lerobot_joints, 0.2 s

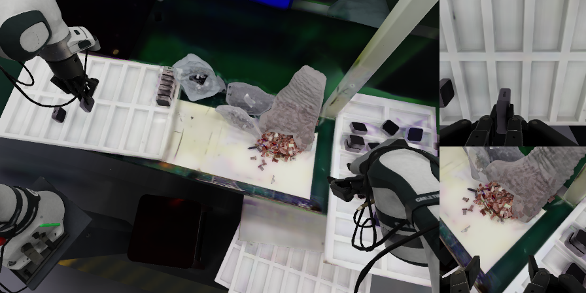R joints -9 12 16 -130 47 148 -100, 572 -254 152, 19 47 -86, 92 -39 -1, 66. L joints -1 -6 18 -151 -1 131 -10, 341 477 123, -22 -11 -97, 44 -90 1, 16. Camera 245 -95 853, 27 20 -94, 58 -81 0
{"right_j1.pos": -8.6, "right_j2.pos": 12.4, "right_j3.pos": 15.5, "right_j4.pos": -129.8, "right_j5.pos": 47.1, "right_j6.pos": 148.0, "right_j7.pos": -100.3, "right_grip.pos": 74, "left_j1.pos": -1.4, "left_j2.pos": -6.2, "left_j3.pos": 18.2, "left_j4.pos": -151.4, "left_j5.pos": -1.2, "left_j6.pos": 131.4, "left_j7.pos": -9.6, "left_grip.pos": 18}

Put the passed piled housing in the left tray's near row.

{"right_j1.pos": -9.1, "right_j2.pos": 12.0, "right_j3.pos": 11.7, "right_j4.pos": -131.3, "right_j5.pos": 42.6, "right_j6.pos": 151.7, "right_j7.pos": -93.3, "right_grip.pos": 74, "left_j1.pos": 3.2, "left_j2.pos": -7.5, "left_j3.pos": 22.2, "left_j4.pos": -155.5, "left_j5.pos": 3.5, "left_j6.pos": 134.0, "left_j7.pos": -5.1, "left_grip.pos": 0}
